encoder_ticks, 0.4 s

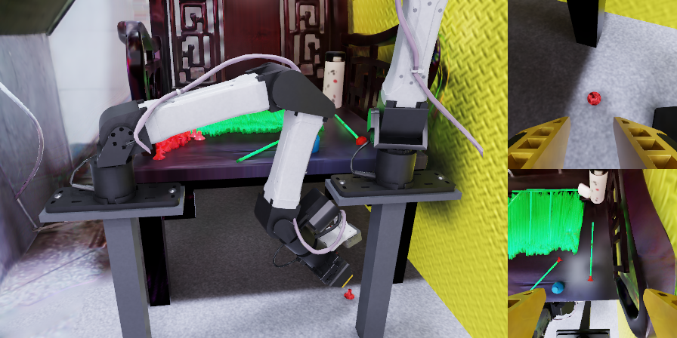R joints -14 76 98 -83 -6 -10, 274 -278 657, 50 -1 -87, -3 -100 -1, 94. L joints -76 169 64 57 -3 -5, 116 -192 82, 22 -64 -74, -94 -33 1, 41. Camera -581 75 638, 92 -10 -39, -11 -99 0
1891,2913,3162,1106,1981,1932,94,1180,3968,2779,2695,2010,1992,41

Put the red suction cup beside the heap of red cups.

1891,2913,3162,1106,1981,1932,94,1191,4005,2819,2678,2040,2026,41
